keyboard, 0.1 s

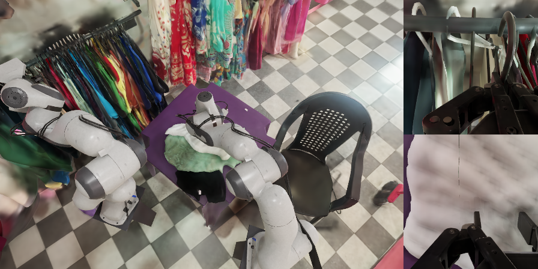R 21 1223 620, 2 100 0, -48 1 -88, 49. L -760 812 647, -48 59 65, 80 -2 60, 7. Camera 1292, 0 90 43, 100 0 0

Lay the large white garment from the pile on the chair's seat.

L> x7
